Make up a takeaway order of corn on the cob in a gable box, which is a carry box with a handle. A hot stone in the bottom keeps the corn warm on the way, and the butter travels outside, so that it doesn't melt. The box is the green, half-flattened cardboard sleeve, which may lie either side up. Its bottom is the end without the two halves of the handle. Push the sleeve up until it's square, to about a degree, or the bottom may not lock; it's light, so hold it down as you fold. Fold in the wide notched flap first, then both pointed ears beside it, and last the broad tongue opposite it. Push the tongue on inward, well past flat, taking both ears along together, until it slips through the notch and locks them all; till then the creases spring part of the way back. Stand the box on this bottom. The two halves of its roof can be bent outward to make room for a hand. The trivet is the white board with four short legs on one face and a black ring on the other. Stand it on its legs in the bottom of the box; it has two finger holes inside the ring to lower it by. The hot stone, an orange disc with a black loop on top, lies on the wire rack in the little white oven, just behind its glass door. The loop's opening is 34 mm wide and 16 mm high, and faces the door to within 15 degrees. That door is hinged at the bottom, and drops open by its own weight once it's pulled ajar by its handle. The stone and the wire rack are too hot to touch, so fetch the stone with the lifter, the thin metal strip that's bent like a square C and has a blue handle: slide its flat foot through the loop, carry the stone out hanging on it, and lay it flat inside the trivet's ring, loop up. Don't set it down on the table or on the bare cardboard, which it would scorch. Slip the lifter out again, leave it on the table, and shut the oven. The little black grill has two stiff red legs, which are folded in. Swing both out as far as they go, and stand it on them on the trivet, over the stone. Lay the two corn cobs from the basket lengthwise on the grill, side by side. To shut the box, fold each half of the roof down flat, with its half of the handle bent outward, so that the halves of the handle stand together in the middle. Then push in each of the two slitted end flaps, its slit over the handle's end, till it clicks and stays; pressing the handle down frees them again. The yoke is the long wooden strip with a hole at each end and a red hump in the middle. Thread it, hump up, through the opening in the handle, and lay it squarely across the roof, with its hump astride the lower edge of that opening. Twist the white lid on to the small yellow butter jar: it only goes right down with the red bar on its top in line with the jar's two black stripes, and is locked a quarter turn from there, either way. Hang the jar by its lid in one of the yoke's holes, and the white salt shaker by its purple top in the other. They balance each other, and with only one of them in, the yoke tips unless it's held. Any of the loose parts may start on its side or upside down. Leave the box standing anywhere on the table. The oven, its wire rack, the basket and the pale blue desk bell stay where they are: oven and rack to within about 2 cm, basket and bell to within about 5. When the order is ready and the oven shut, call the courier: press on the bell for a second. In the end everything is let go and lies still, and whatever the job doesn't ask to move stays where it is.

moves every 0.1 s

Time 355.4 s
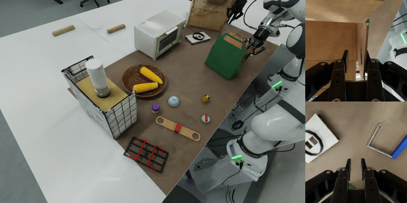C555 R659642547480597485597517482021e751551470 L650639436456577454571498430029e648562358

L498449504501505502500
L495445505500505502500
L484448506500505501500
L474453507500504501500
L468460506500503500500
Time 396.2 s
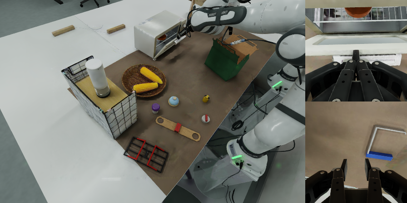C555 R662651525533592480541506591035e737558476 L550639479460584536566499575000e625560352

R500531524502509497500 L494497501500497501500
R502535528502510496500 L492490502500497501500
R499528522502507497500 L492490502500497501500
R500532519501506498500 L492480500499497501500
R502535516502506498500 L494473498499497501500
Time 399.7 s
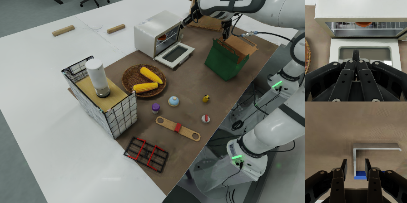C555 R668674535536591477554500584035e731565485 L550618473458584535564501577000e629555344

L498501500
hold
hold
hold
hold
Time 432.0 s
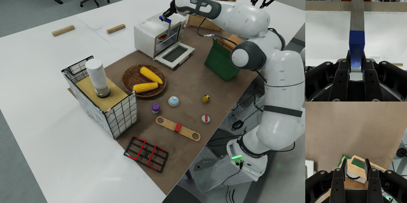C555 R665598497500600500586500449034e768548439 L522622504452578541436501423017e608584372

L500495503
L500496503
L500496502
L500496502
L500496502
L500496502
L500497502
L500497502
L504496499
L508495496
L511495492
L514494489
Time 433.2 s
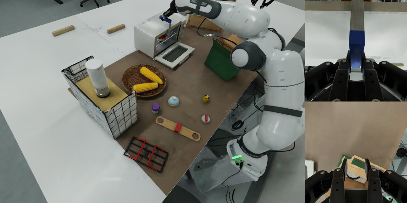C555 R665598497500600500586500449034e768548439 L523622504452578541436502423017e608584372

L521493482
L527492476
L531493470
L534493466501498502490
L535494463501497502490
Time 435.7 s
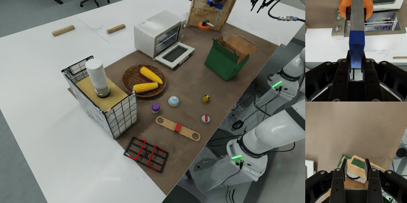C555 R665598497500600500586500449034e768548439 L586583474458577548427502432017e641549327

L543480471500503500490
L532488474
L532493474500502500490
L535497473500502500490
L529500476
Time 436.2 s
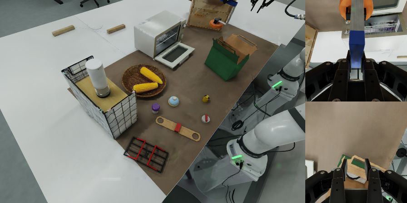C555 R665598497500600500586500449034e768548439 L600578469460577549423501436017e645548320

L533503475501502500490
L535507473501502500490
L529508476
L531512475502500500490
L533516474502500500490
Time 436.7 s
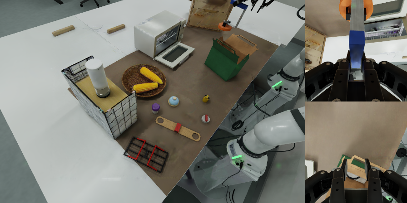C555 R665598497500600500586500449034e768548439 L613579464462577551420500440017e648548313

L527515477
L529518477503499499490
L531519477504500499490
L525517480504499499490
L527520479504500499490
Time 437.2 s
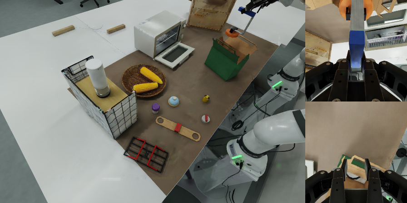C555 R665598497500600500586500449034e768548439 L625585459463578551418499443017e651549307

L529523478504500499490
L522520481505499499490
L517525483505499499490
L510530485505498499490
L505525488504498499490
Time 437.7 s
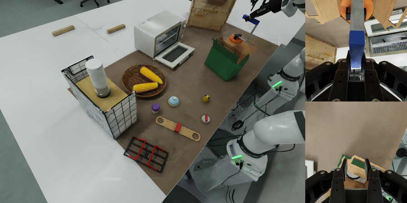C555 R665598497500600500586500449034e768548439 L633594456465578552416499445017e653549303

L501526489504497499490
L499523491504497500490
L498522491504497500490
L497516492504497500490
L496513492505497501490
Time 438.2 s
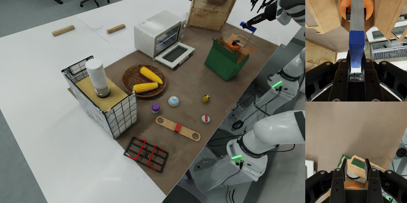C555 R665598497500600500586500449034e768548439 L634602455467579552416500445017e653549303

L496511493505497501490
L496511493505497501490
L496511493504497501490
L496510493504497502490
L496510494504497502490
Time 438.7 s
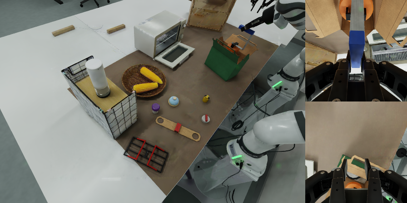C555 R665598497500600500586500449034e768548438 L635606455466579552416500445017e653549303

L496510494505497502490
L495507495505497501490
L495505495505497501490
L494502495504497501490
L494500495504497501490
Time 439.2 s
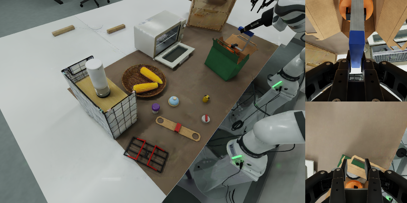C555 R665598497500600500586500449034e768548438 L635608455466579552416501445017e653549303

L494500495504497501490
L494500495504497501490
L494500495504497501490
L494500495504497501490
L494500494504498501490
L495499494503498501490
L496499495
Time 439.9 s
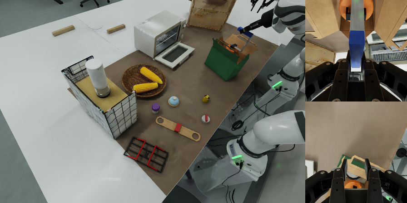C555 R665598497500600500586500449034e768548438 L634608454465577553418502443017e654550301

L497498497
L498499498
L498499499
L498499499
L498499499
L498499499
L498499499
L498499499
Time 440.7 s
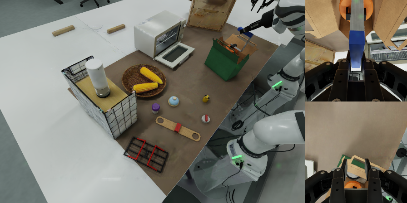C555 R665598497500600500586500449034e768548438 L634608454464576554418502443017e654550301

hold
hold
hold
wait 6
L501515501
L501530501499501501490
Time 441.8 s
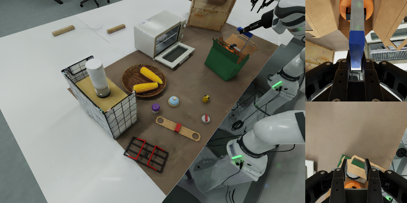C555 R665598497500600500586500449034e768548438 L633609453464576554418502443017e654550301

L501532501
L502537502
L502539504
L502542504
L502544504
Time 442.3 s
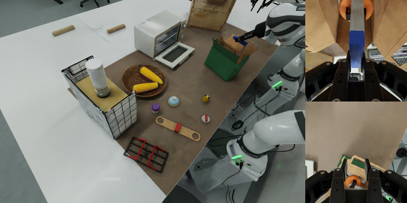C555 R665598497500600500586500449034e768548438 L633623453463576554417501444017e654549303

L501545504
L501545505
L501537505
L501530505
L502522505
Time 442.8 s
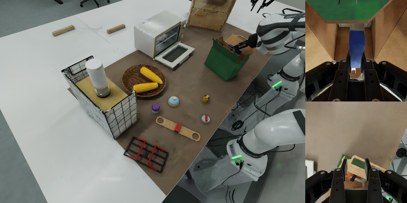C555 R665598497500600500586500449034e768548438 L633637453464576554417500444017e654549309

L501517505
L501515505
L501515505
L501515504
L501516504
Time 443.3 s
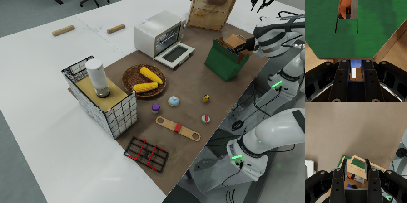C555 R665598497500600500586500449034e768548438 L633642453463576554417500444017e654549311

L501512504
L501509504
L502507503
L502506503
L503506500496499497490
L505505498493499495490
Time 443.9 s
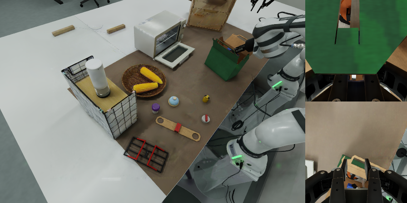C555 R665598497500600500586500449034e768548438 L633643453464576554418501443017e653549312

L505505497493499495490
L506505495490500495490
L507504494488501494490
L506503495489501495490
L507503495488501495490
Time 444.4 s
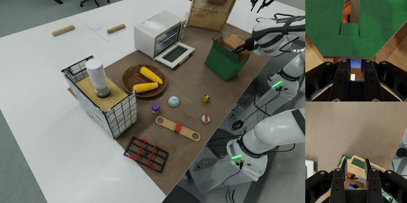C555 R665598497500600500586500449034e768548438 L634643451468582548419502442017e652549312

L508504494487501494490
L508504495489502495490
L508504498491502496490
L506505499493502497490
L506506500494502498490
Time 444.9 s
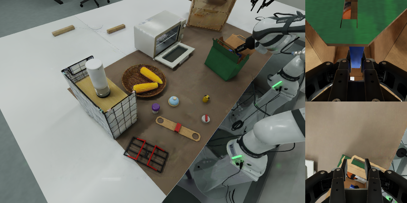C555 R665598497500600500586500449034e768548438 L635643449470585543419501442017e651549311

L506506500495502498490
L506506501495502498490
L505506501495502498490
L505506501495501498490
L505506501495501498490
L505506501495501498490
L505506501495501498490
L505506501495501498490
L505505501496502498490
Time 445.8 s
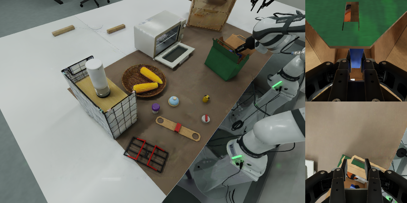C555 R665598497500600500586500449034e768548438 L636643449471587541418500442017e651548312

L503504502497501498490
L501502501
hold
hold
hold
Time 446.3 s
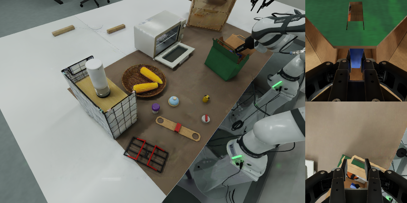C555 R665598497500600500586500449034e768548438 L636644450473588540418500443017e650548313

hold
hold
hold
hold
L499498502496500498490
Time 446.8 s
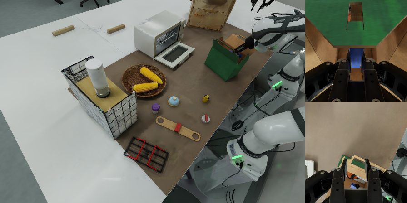C555 R665598497500600500586500449034e768548438 L636644450473588539418500443017e650548313

L497496504493499495490
L497489505493499495490
L498484506496500497490
L499475506
L499468505501500500490
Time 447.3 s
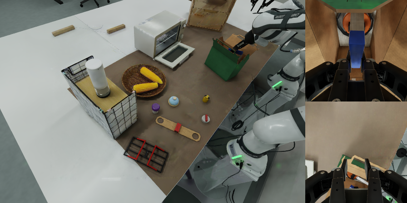C555 R665598497500600500586500449034e768548438 L635639451477591533418500442017e649548314

L497451506504500502490
L495435506506500504490
L495423502508500506490
L496418499509499506490
L489419492509498507490
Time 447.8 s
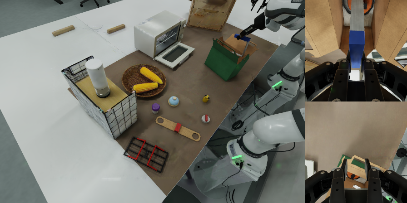C555 R665598497500600500586500449034e768548438 L635615454474588540418502443017e650549309

L481422487508497507490
L464433479505495506490
L451442473503493505490
L447456472502492505490
L449467474502492505490
